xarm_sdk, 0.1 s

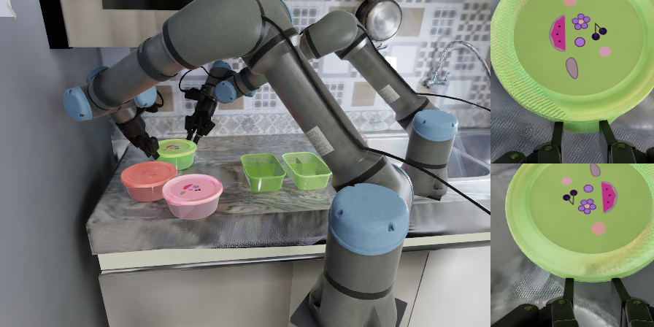R 752 -51 63, -1 61 -79, 100 1 0, 31. L 750 137 67, 1 -47 -88, -100 -2 0, 30. Camera -108 779 492, 54 -74 -41, -80 -59 0
right.set_servo_cartesian([751.8, -50.5, 62.9, -179.7, -37.4, 90.4])
right.set_gripper_position(302)
left.set_servo_cartesian([750.5, 137.1, 67.5, -179.7, -28.0, -89.2])
left.set_gripper_position(288)

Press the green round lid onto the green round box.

right.set_servo_cartesian([750.8, -47.6, 59.9, -179.6, -37.5, 90.7])
right.set_gripper_position(300)
left.set_servo_cartesian([749.1, 134.8, 63.8, -179.9, -28.2, -89.1])
left.set_gripper_position(289)
